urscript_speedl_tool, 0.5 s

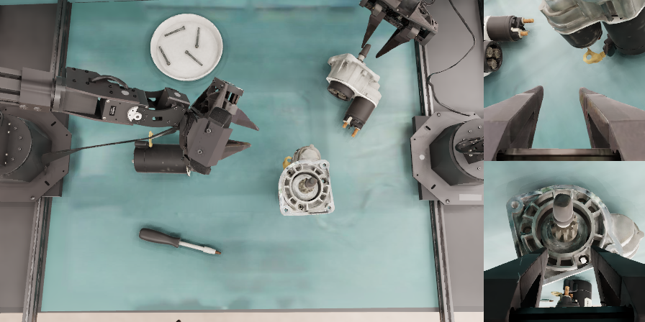R 287 705 383, -35 85 -40, 84 10 -53, 31. L 24 624 167, 80 59 -7, -38 42 -82, 27. Camera 799, 2 98 19, 100 -2 0

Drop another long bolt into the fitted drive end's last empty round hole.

speedl(in_tool([0.000, 0.000, 0.000, 0.00, 0.00, 0.00]), a=5) # right
rq_move(142) # right
speedl(in_tool([-0.280, -0.093, -0.040, -0.55, -0.85, 1.21]), a=5) # left
rq_move(185) # left
